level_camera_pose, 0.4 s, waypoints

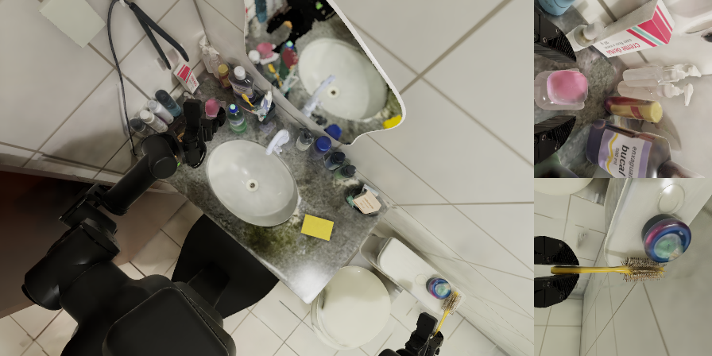R 612 1114 -466, 72 69 0, 66 -68 -32, 11. L -211 996 346, 9 67 74, 99 -1 -11, 71. Camera 1070, -1 100 10, 100 1 0
R653779134572569500566432468011 L447749336509567574599499489071

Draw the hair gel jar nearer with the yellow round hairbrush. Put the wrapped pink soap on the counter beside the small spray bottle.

R642779142568573508571438466000 L446744322508565576599500490072
